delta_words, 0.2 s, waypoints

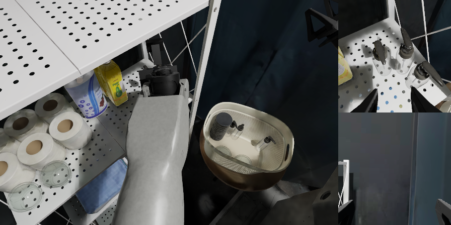R 404 270 505, -62 -38 69, 76 -4 65, 89. L -37 434 403, -15 64 75, 98 0 20, 36. Camera 610, 0 85 53, 100 -1 0

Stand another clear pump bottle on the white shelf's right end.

R right 0 L right 52 down 18 near 50 tipnear 1 cw 14 open 1
